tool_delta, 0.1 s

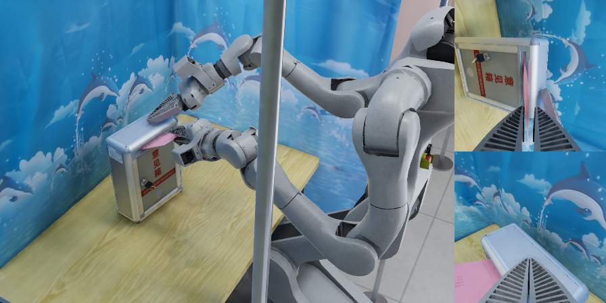R -219 904 1370, -81 55 -18, -22 -1 98, 0. L -139 890 1269, -53 41 74, -35 -90 25, 15. Camera 1206, 0 60 80, 100 0 0

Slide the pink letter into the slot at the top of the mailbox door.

R490498503501498501500 L502499499499500501541
